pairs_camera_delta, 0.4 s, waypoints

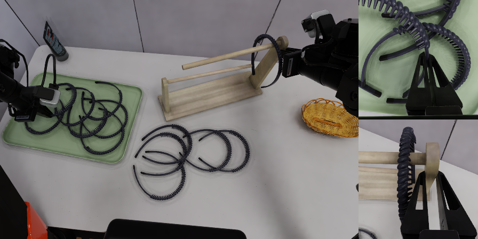R 261 -168 578, -27 -51 82, 95 -28 14, 11. L -393 -14 702, 19 41 89, -4 91 -41, 2. Camera 657, 0 -45 -89

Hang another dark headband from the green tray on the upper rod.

R: grip=-11 | L: position x=+1 y=-32 z=-60 rotation rx=+0.4 ry=-0.1 rz=+0.1 grip=-2
